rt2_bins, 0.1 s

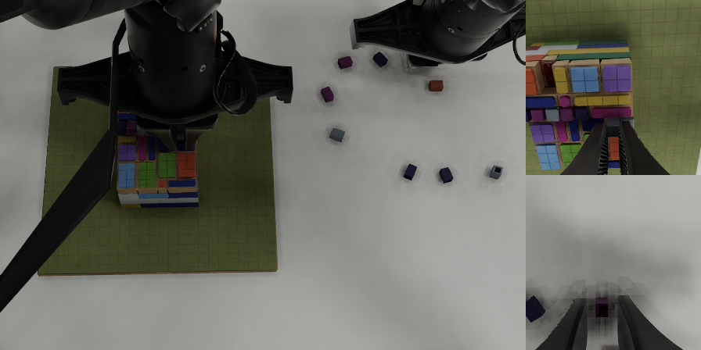R 394 -178 20, 26 4 -96, 9 -100 -2, 17. L 293 40 67, -2 0 -100, -1 -100 0, 6. Camera -22 14 680, 41 -6 -91, -4 -100 4

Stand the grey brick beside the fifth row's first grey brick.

0 128 128 128 128 128 128 252 128 128 128 128 128 128 206
